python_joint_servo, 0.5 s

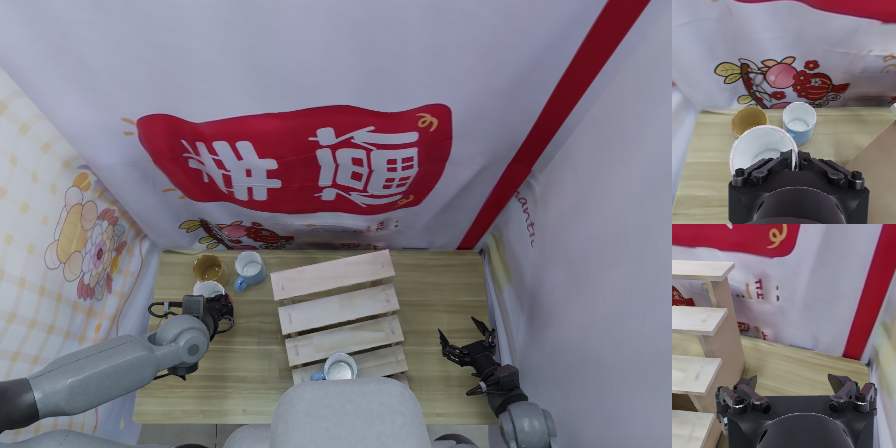R joints 45 -62 -107 138 40 -20 -17, 302 -329 215, 79 22 -57, 27 -96 1, 89. L joints -78 -25 132 -136 -126 8 -46, 400 236 244, 57 -6 -82, -10 -100 1, 8. Camera 62 -28 1397, 41 -2 -91, -5 -100 -1
right.servo_j([0.777, -1.075, -1.865, 2.411, 0.694, -0.347, -0.302])
right.gripper.move(0.089)
left.servo_j([-1.363, -0.437, 2.302, -2.381, -2.198, 0.142, -0.810])
left.gripper.move(0.008)

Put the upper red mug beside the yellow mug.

left.servo_j([-1.066, -0.505, 2.222, -2.271, -2.194, -0.097, -0.862])
left.gripper.move(0.000)
